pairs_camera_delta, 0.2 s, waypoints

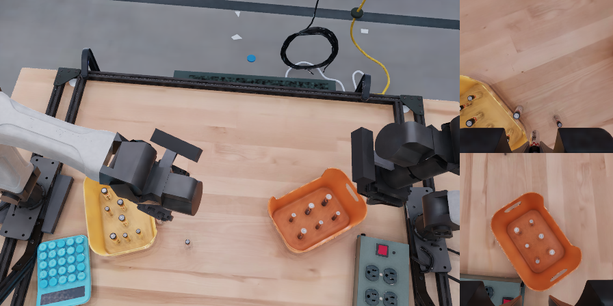R 279 80 828, -47 35 81, 11 -89 44, 33. L -134 119 854, 15 15 98, 89 40 -20, 11. Camera 967, 2 -44 -90

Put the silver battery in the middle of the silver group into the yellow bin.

R: position x=+0 y=+0 z=+0 rotation rx=+0.0 ry=+0.0 rz=+0.0 grip=-1 | L: position x=-48 y=-10 z=+14 rotation rx=+0.5 ry=+2.5 rz=+10.0 grip=-11
